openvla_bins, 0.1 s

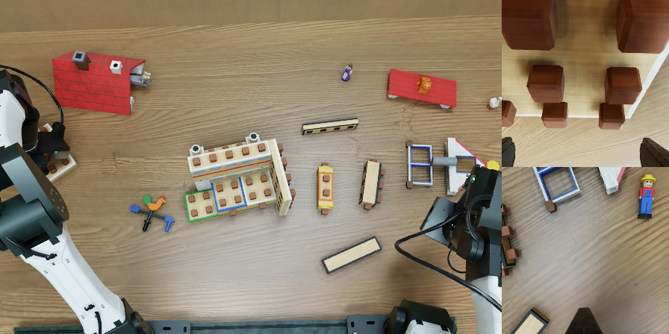R 346 94 746, 20 -4 98, 88 44 -16, 0. L -495 16 903, -41 59 70, 63 74 -25, 66. Camera 906, 0 -34 -94

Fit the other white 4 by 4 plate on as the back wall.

128 128 128 128 128 128 0 127 129 130 128 128 128 188
